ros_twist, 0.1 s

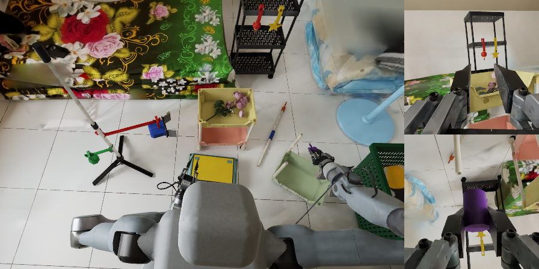R 461 -480 455, 80 9 -59, -9 100 3, 24. L 375 72 456, 91 -27 33, -25 -96 -8, 25. Camera -48 40 1535, 45 1 -89, 6 -100 2

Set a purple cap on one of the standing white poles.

right_twist: {linear: {x: 0.089, y: -0.023, z: -0.015}, angular: {x: -0.04, y: -0.10, z: 0.16}}
right_gripper: {position: 0.000}
left_twist: {linear: {x: 0.000, y: 0.000, z: 0.000}, angular: {x: 0.00, y: 0.00, z: 0.00}}
left_gripper: {position: 0.026}
